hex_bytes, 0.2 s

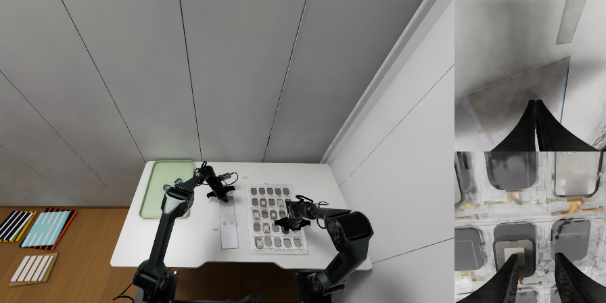R 325 950 314, 7 100 -1, 100 -7 -3, 30. L 10 960 467, 46 85 -25, 88 -47 5, 0. Camera 977, 1 76 65, 100 -1 0

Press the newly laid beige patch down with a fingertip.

7EE8007FB8017F07F7B347FF8017FC7F67FF803FFF
